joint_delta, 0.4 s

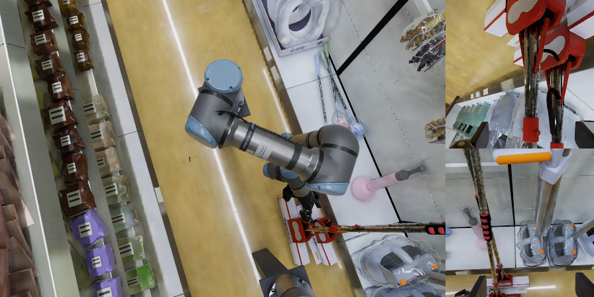R joints -73 -54 -112 -78 81 16, 373 -426 1067, 46 -2 -89, -2 -100 1, 88. L joints -130 -186 -101 69 66 170, 279 -186 332, 29 -77 -56, 74 56 -37, 88. Camera -118 2 1645, 6 18 -98, 95 -30 0

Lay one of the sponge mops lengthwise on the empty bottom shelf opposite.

L493486519501503506500
